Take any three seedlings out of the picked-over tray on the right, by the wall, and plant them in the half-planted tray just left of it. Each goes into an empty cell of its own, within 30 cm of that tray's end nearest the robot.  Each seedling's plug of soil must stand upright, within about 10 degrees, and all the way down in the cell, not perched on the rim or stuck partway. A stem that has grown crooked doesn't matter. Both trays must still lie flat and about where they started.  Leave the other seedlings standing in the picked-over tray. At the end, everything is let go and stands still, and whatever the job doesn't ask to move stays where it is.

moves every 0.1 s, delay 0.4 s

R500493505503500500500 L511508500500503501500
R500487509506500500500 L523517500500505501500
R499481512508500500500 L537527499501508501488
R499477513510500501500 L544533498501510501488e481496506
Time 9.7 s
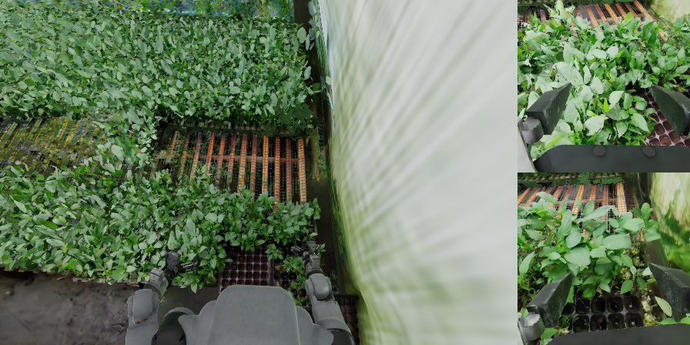C561 R559829338495558581600498508089e581774187 L425794315530558576593498464088e418752170

R499472515512500501500 L549536497500511501484e477499511
R500471514512500500500e503499501 L549538496499512502490
R500471512512500500500e503499500 L549536497500511501487
R499470511512500500500 L548536498501511501491
R499472509511500501500 L549536498500511501487
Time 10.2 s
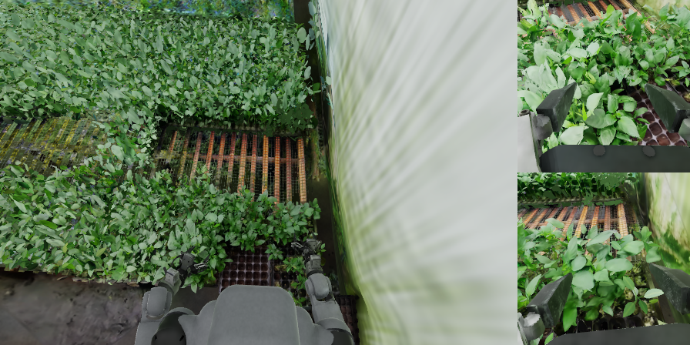C561 R559820343494546589600498507089e581774187 L440805316537558573588502453077e415753172

R499474508510500501500 L548536498500511502491
R501477506509500500500 L548535499501511502487
R501480504508500500500 L548536498500511501491
R501490502504500500500 L548536498500511501487
L548536498500511502490
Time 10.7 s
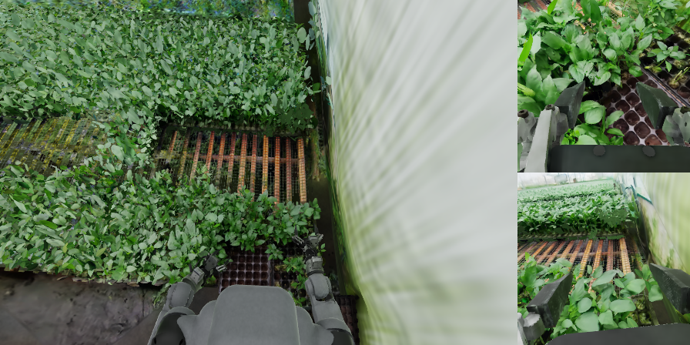C561 R558804349494526596600498507089e581774187 L465823316549559565577506436059e410760181

L548537498500511502487
L548536499501511502491
L547537501501511502487
L546537503500511502490
L543537509500507501493
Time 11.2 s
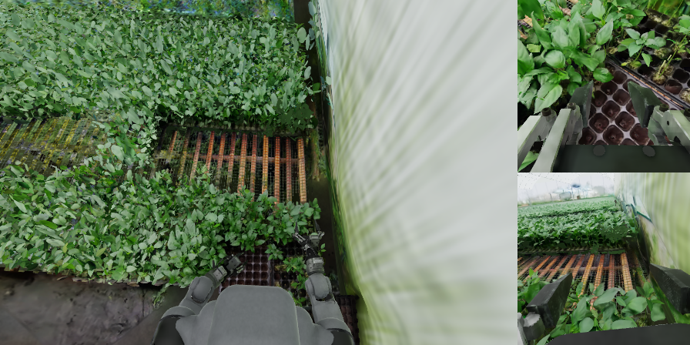C561 R558798351494517598600498507089e580774187 L489841316558560555562510423040e412772194

L540536513
L529529511
L519521508e505508525
L508511505e496504517
L503505500
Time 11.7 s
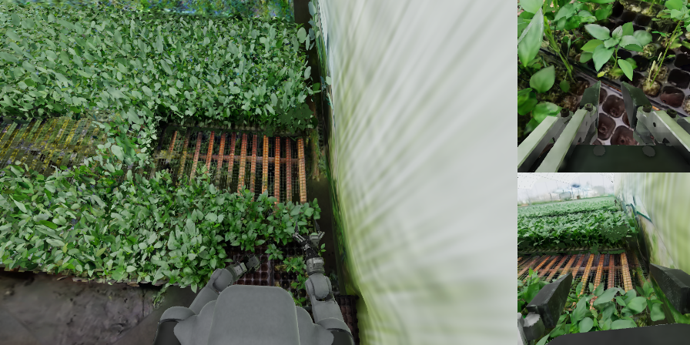C561 R558798351494517598600498507089e580774187 L512859320565561546549513414025e420783209

L500502499
hold
hold
L508511503499500500500
L517521506498500500500
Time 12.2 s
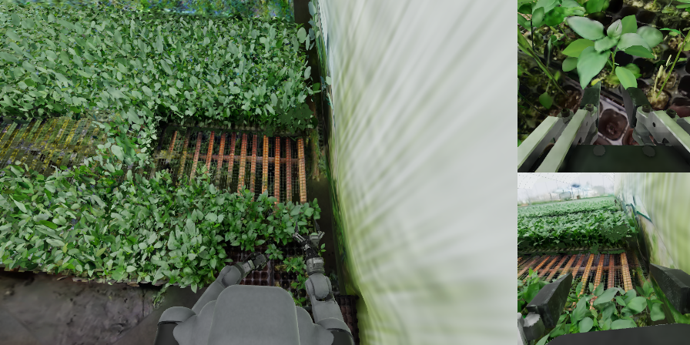C561 R558798351494517598600498507089e580774187 L519866323565561546549513414025e425787218

L519521507
L515519508e505505524
L513516508e500504525
L512514506
L508508503499500500476
L503503501499500500476
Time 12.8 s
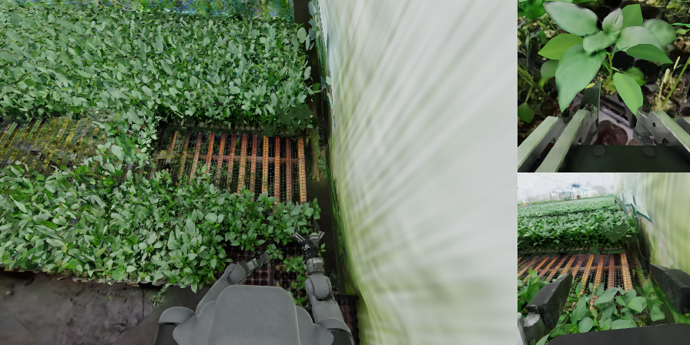C561 R558798351494517598600498507089e580774187 L524872325565561545549511414025e429789222

L500501500500500500485
hold
hold
hold
L500496499
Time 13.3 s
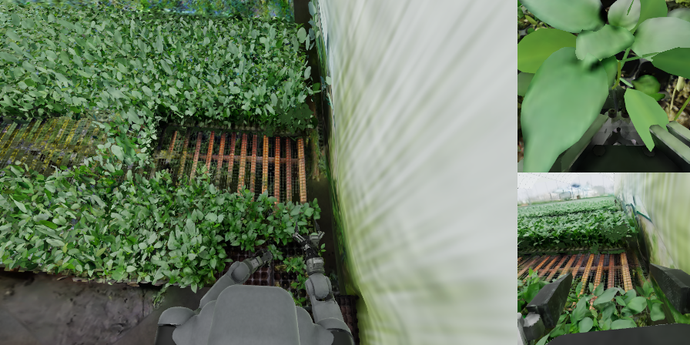C561 R558798351494517598600498507089e580774187 L528876328565562545549511414003e430790229

L499492499
L499485499e484497504
L499480499e481496505
L500473499
L501468500
L500469501
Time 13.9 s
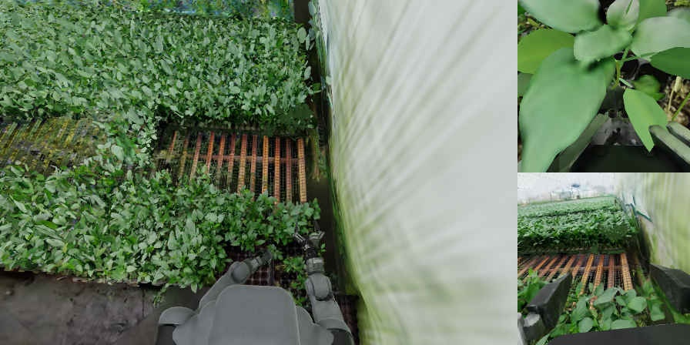C561 R558798351494517598600498507089e580774187 L528874328564562545550511414003e429790228

L499471502
L487481502501501501498e481494503
L475490501501502504500e475492504
L466498503502502507500
L467497503503502507500
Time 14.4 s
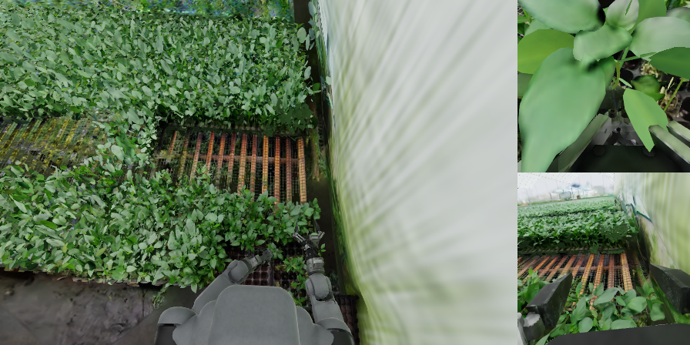C561 R558798351494517598600498507089e580774187 L527862327564562544549511414004e421788228

L477505502502501504496
L491510502
L497509500
L498504501
hold
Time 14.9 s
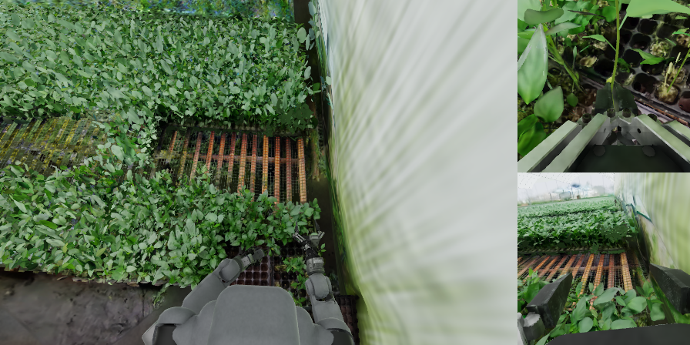C561 R558798351494517598600498507089e580774187 L513860327560567544545517412003e411784228

hold
L501499501
L501498501
L500499501
hold
L500506502
L500513502
L499520500
L499522499
L499521499
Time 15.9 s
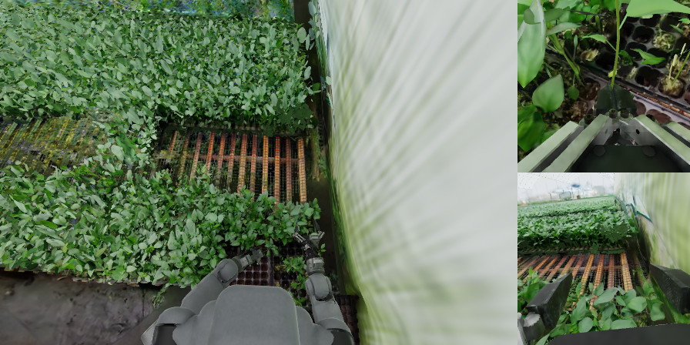C561 R558798351494517598600498507089e580774187 L512863327560567544545517412002e411784228

L498519499
L494520496
L491521495498500503498
L490519493497500503522
L488518492497499504522
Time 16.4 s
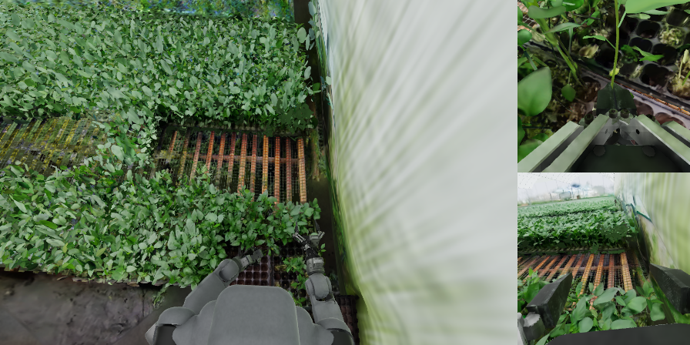C561 R558798351494517598600498507089e580774187 L513869329562565545546518413003e414786230

L490514493498500503517
L495508496499500502506
L495507496
L495507496
L495507496
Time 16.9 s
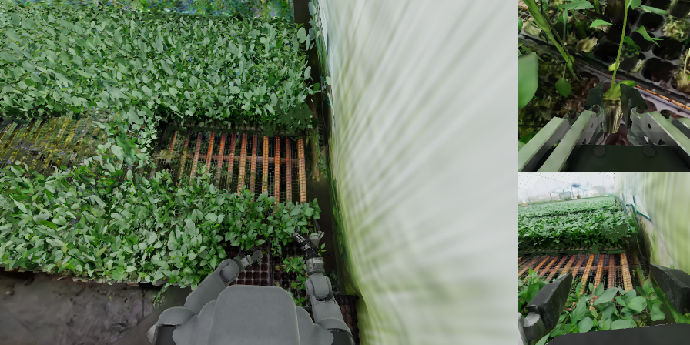C561 R558798351494517598600498507089e580774187 L513872329561565545546517413020e415786231

L495506497
L487497491
L479488485
L471476479
L470464477
L489472473501504500500
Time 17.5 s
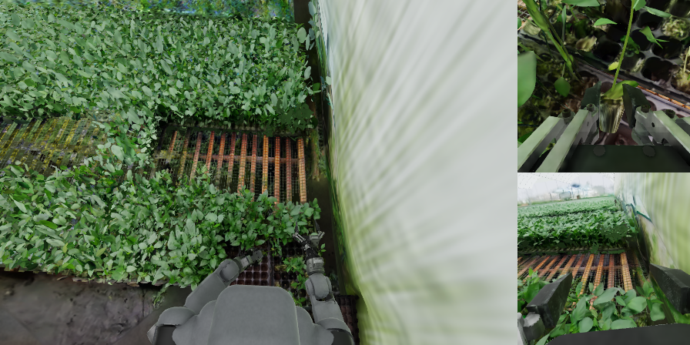C561 R558798351494517598600498507089e580774187 L512872328561566545546517413024e414785230

L513483469502507500500
L535499466501509500500
L544509468501510501500
L549514473501510501500
L546517476501509501500e528515504
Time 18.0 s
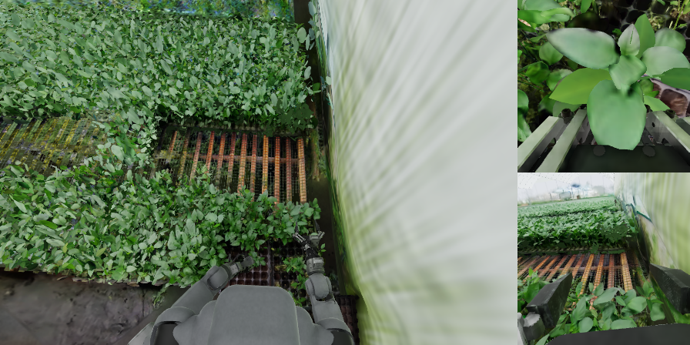C561 R558798351494517598600498507089e580774187 L502861317561567543543518411024e402779221

L534516485501507501500e525512504
L523515492500504501500
L510510499
L504504498
L499502499
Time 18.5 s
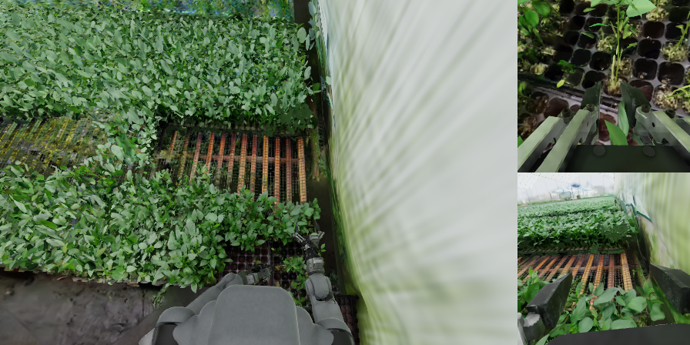C561 R558798351494517598600498507089e580774187 L524865305566566535528521406024e410783222

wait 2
L497488499499500500500
L494476499498500500500
L493464501497499500500
L491459501497499500500
L484458503497499499500
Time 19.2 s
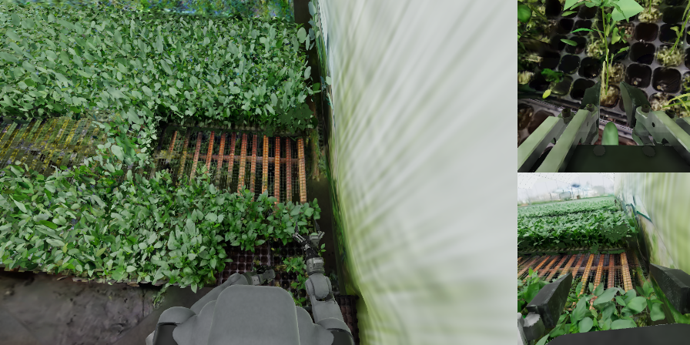C561 R558798351494517598600498507089e580774187 L528868304566567533525521406024e414785224

L475461504496498499500
L461467509496498499500e476485492
L453470511495498499500e473482492
L445484514495497500500
L445494514495498501500
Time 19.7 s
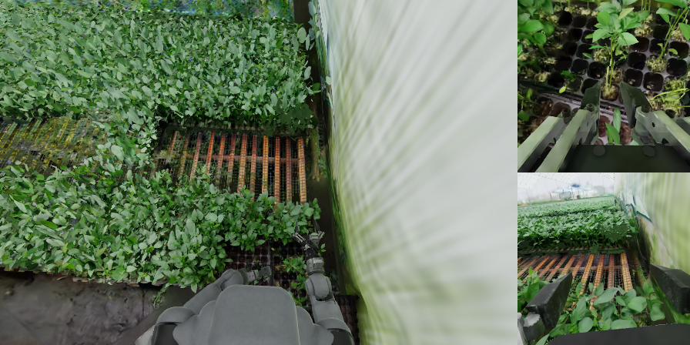C561 R558798351494517598600498507089e580774187 L521852303565570529526515405024e406781222

L445509513495498501500
L447516515496498501500
L458519509496498501500
L471514507497498501500
L486508501
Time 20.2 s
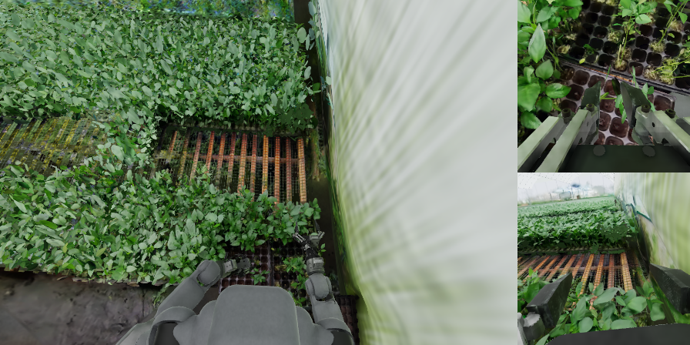C561 R558798351494517598600498507089e580774187 L496843307566572524529505404024e392772220

L495502501
hold
hold
L503504496505506501500
L506507493511511503500
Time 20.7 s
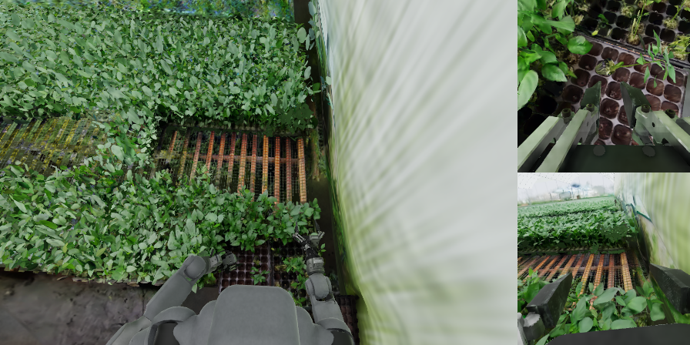C561 R558798351494517598600498507089e580774187 L481849311564574522531501405024e387767221

L507511490513512504500
L508510489512512503500
L507510487512512503500
L506511489512512504500
L507511488512512504500
L508510490513512503500
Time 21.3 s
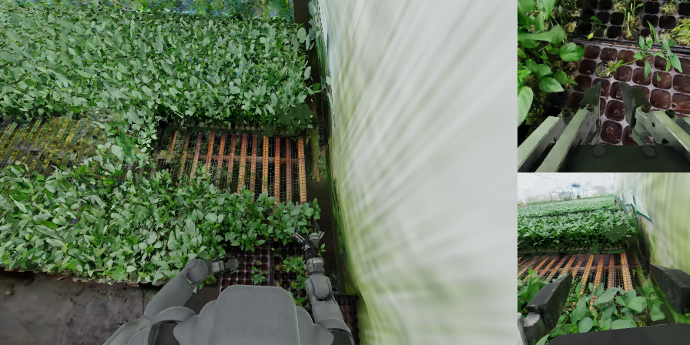C561 R558798351494517598600498507089e580774187 L483852309564573524517518403024e386766221

L508510491512512503500
L507511491512512504500
L507510495512512504500
L508511494512513503500
L509510497513512503500
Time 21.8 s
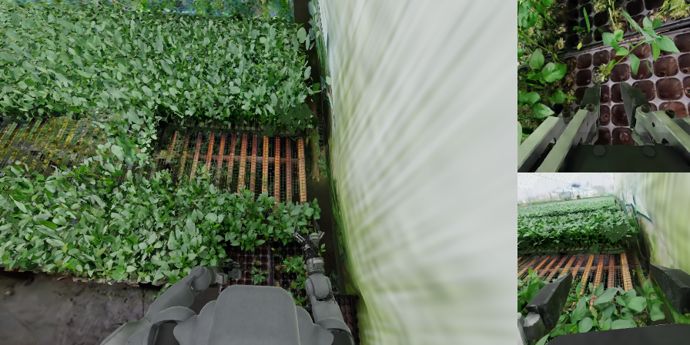C561 R558798351494517598600498507089e580774187 L487856305565571528493542409024e384765222

L509511496512512504500
L510510498512512503500
L509510500513512503500
L509511500512512504500
L510510501511511503500
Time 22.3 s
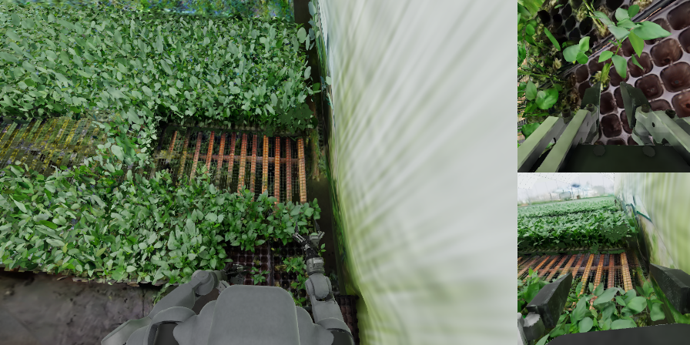C561 R558798351494517598600498507089e580774187 L491861303566569529470560426024e385766224

L506505502507506501500e506505501
L501503499
hold
hold
hold
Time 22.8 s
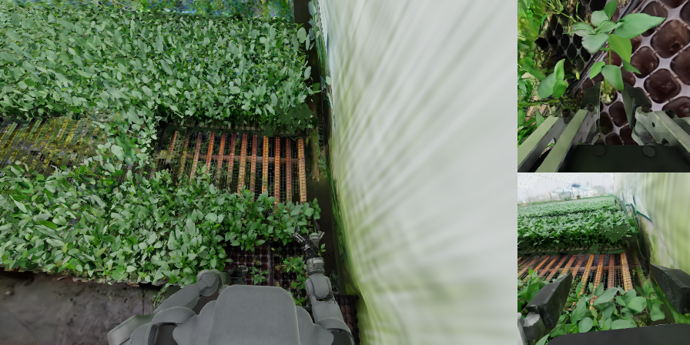C561 R558798351494517598600498507089e580774187 L496866303568567531453572449024e387769228

L508508504
L515515507
L516515506
L513514505
L512513504
L511512504
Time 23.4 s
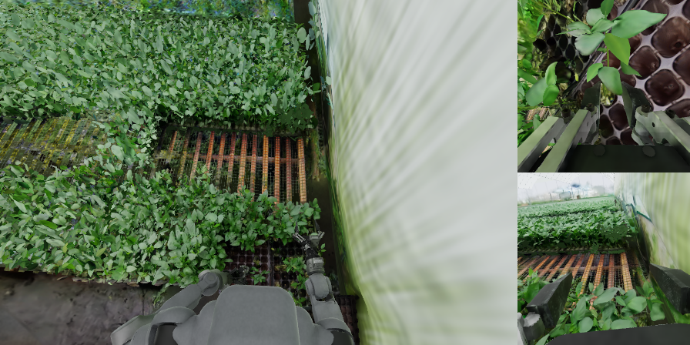C561 R558798351494517598600498507089e580774187 L498868305568566531452572450024e389771228

L505508502499500501476
L501503500499500501476
L500500500500500500486
hold
hold
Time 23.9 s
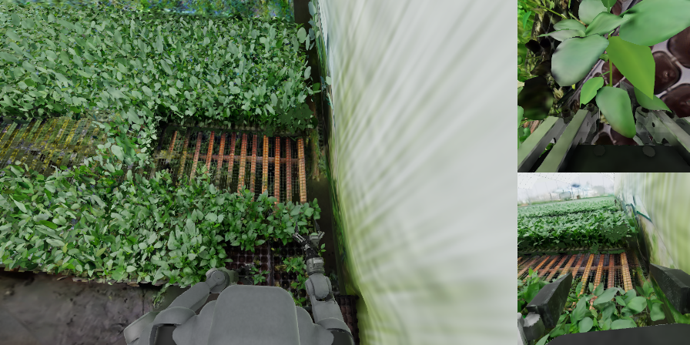C561 R558798351494517598600498507089e580774187 L504874307568567531452572450019e396776231

hold
L500497498
L501494497
L501487496
L501482495
L502478495
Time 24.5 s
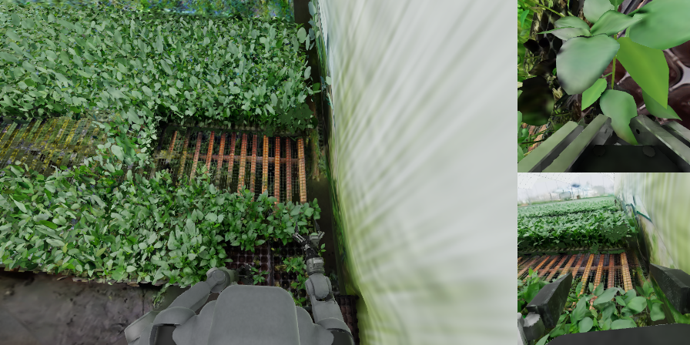C561 R558798351494517598600498507089e580774187 L504875307568567531452572449003e396777231

L503476494
L504476501495495496498
L505477508490490494498
L505479514489489494498
L507480513489489493498
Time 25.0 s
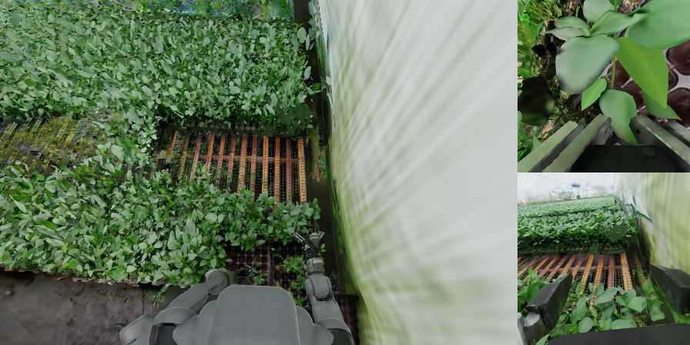C561 R558798351494517598600498507089e580774187 L504868304567567530452571449003e394774229

L506483515489489494498
L507486515489489494498
L508488518489488494498
L508491518489488494498
L509494519489489494498
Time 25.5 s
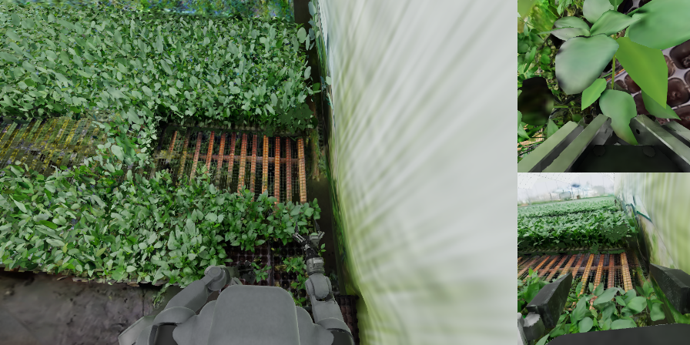C561 R558798351494517598600498507089e580774187 L507858308569566529469563429003e395775227

L508498519489489494498
L509499521489488494498e523513500
L509501521488488494498e525513501
L509503521488488494498
L507505520489488494498
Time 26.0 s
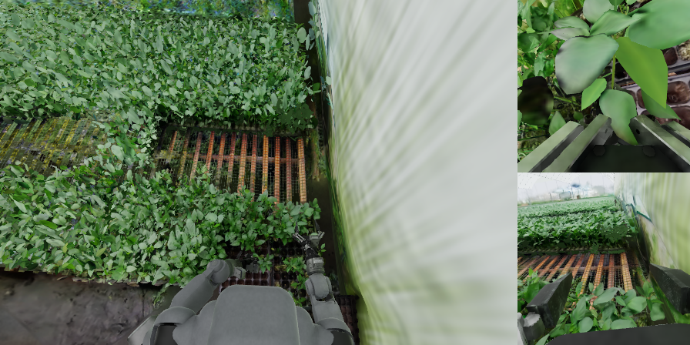C561 R558798351494517598600498507089e580774187 L511854316571564530493548413003e402780227

L506510514493492496498
L503514509496497499498
L500509505
L500502503
hold
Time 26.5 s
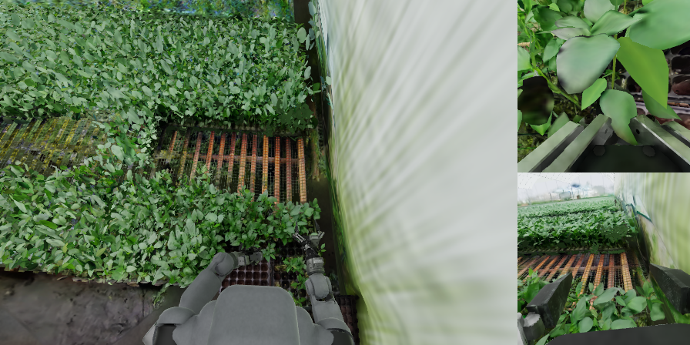C561 R558798351494517598600498507089e580774187 L516855325572562531516529406003e413785228

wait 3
L500511501499500499498
L501521502497500498498
L499526502497499500498
L498524501
L499520499
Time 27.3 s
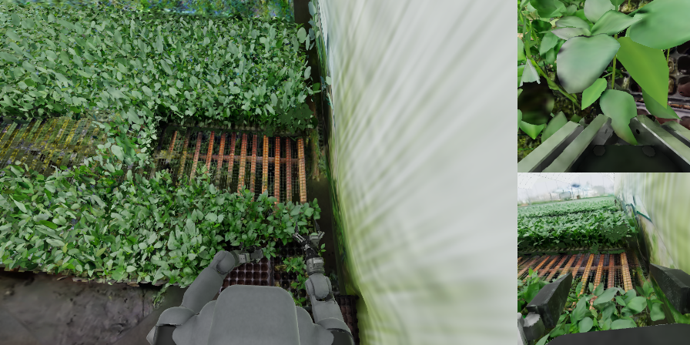C561 R558798351494517598600498507089e580774187 L517859326572562531517526405003e416786230

L499518499
L500513500e498500508
L499510500e496499508
L499506499500501500522
L499503499500500500522
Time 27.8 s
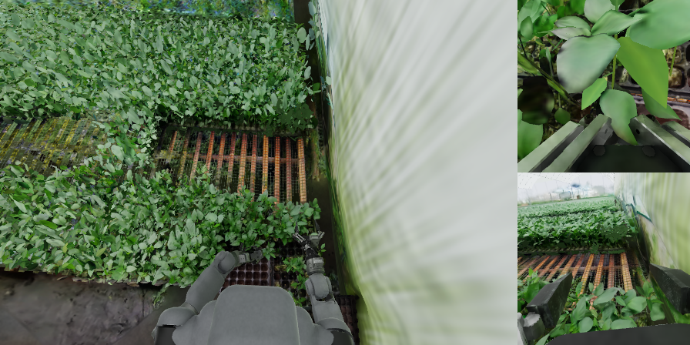C561 R558798351494517598600498507089e580774187 L517869327573562529518524405003e419788233

L499501499500500501517
L500501499500500501506
hold
hold
hold
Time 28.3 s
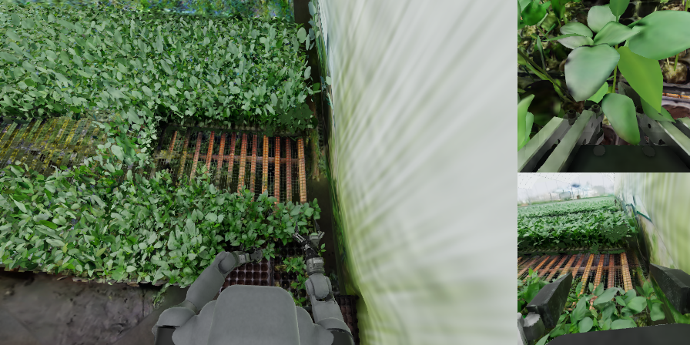C561 R558798351494517598600498507089e580774187 L517872328573562530519524405021e418788235

hold
L489491496
L478482492
L473474485
L477470477500499500500
L507484467499497501500
L534500463499496501500
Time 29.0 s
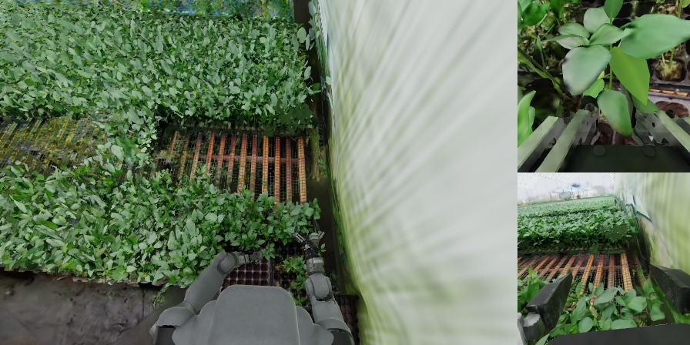C561 R558798351494517598600498507089e580774187 L514870326572563529518524404024e416787233

L550507458498497500500
L545512462498497501500
L535511476498498501500
L525513486
L511509498
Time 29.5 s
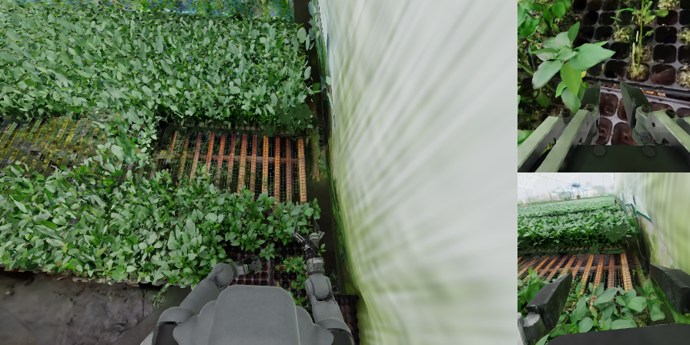C561 R558798351494517598600498507089e580774187 L516864312569565532522523405024e412784221

L503504499
hold
hold
hold
L507508505501499501500
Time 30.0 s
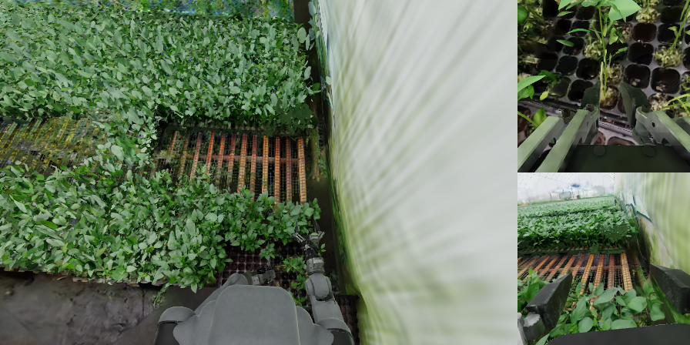C561 R558798351494517598600498507089e580774187 L529869303567566532524521405024e422786217

L515516509
L519517507
L515517507e508506520
L512515506e504505521
L511514504
L507508501499500500476
L503502499499500500476
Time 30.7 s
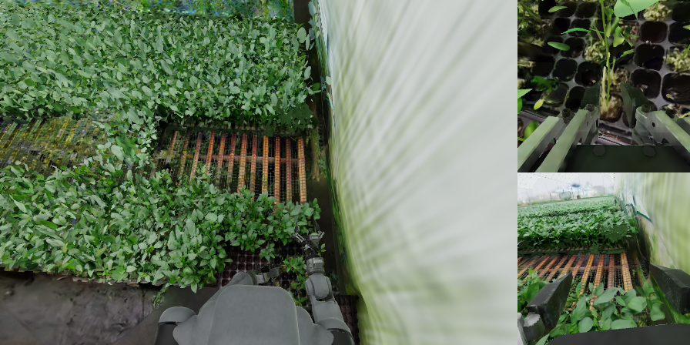C561 R558798351494517598600498507089e580774187 L535874307567566534525523406024e427788221

L500501499500500500486
hold
hold
hold
L500496499
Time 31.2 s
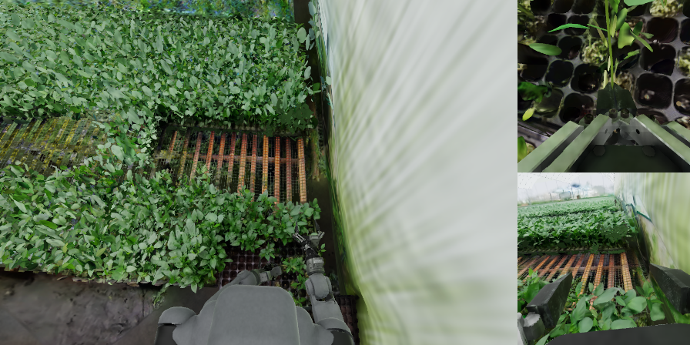C561 R558798351494517598600498507089e580774187 L538878309566567534525522406003e429790226

L500492499
L500485499e486498506
L499479499e483497507
L500473500
L502468501
L501469500
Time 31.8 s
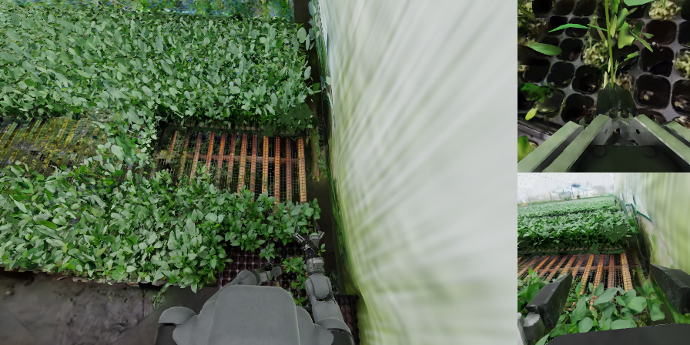C561 R558798351494517598600498507089e580774187 L538877308566567534525522406003e428789226

L500471500
L486481501501500501498
L473491502501501503498e475492503
L462499502501502506498e471490503
L462499502502502506498
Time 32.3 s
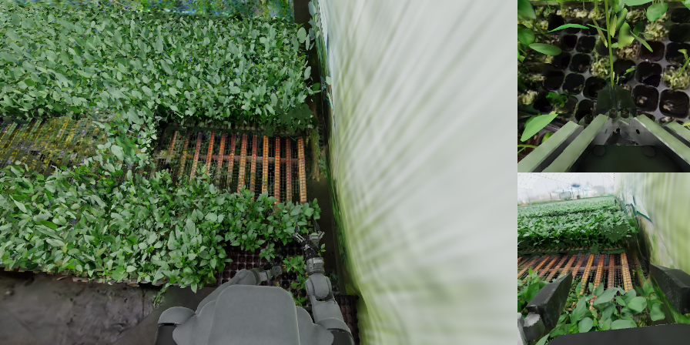C561 R558798351494517598600498507089e580774187 L537864308566567533525522406003e421787226

L476504503502501503498
L489512502
L497509501
L498503501
L500499502
